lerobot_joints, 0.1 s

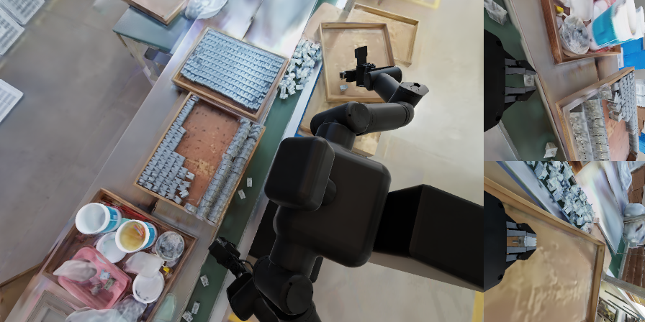R joints 60 -36 -47 -66 -66 17 16, -42 -801 29, 41 -49 -77, -77 -64 0, 21. L joints 60 36 7 -142 26 35 7, 204 245 42, 61 -20 -76, -32 -95 0, 27. Camera 136 148 1101, 11 -25 -96, -91 -40 0
{"right_j1.pos": 59.8, "right_j2.pos": -35.9, "right_j3.pos": -47.4, "right_j4.pos": -65.7, "right_j5.pos": -66.2, "right_j6.pos": 16.6, "right_j7.pos": 15.6, "right_grip.pos": 20, "left_j1.pos": 60.3, "left_j2.pos": 35.5, "left_j3.pos": 7.1, "left_j4.pos": -142.2, "left_j5.pos": 26.2, "left_j6.pos": 34.7, "left_j7.pos": 6.9, "left_grip.pos": 26}

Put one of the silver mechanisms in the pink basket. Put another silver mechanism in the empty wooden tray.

{"right_j1.pos": 56.3, "right_j2.pos": -37.1, "right_j3.pos": -45.1, "right_j4.pos": -61.6, "right_j5.pos": -65.0, "right_j6.pos": 15.4, "right_j7.pos": 16.5, "right_grip.pos": 0, "left_j1.pos": 56.2, "left_j2.pos": 35.7, "left_j3.pos": 4.5, "left_j4.pos": -139.6, "left_j5.pos": 26.0, "left_j6.pos": 35.3, "left_j7.pos": 7.1, "left_grip.pos": 26}
